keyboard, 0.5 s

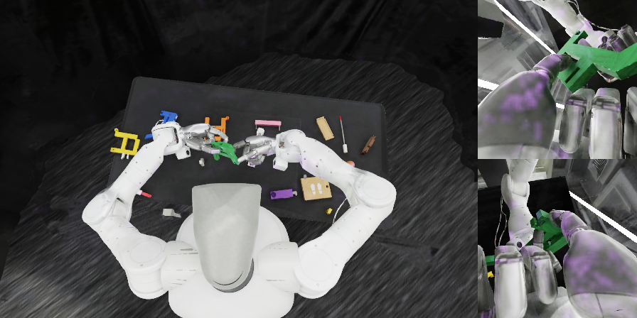R -15 976 304, -70 -27 -66, 64 -64 -42, 21, tips -43 -81 197, -42 -110 198, -24 -78 98, -3 -82 92, 18 -87 80. L -69 975 344, 77 0 -64, 63 14 76, 18, tips -42 80 195, -43 106 195, -25 75 101, -5 78 96, 15 80 86. Camera 1288, -1 96 30, 100 1 0

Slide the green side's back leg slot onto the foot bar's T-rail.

R> z8 thumb -2 3 1 index 0 -1 0 L> x18
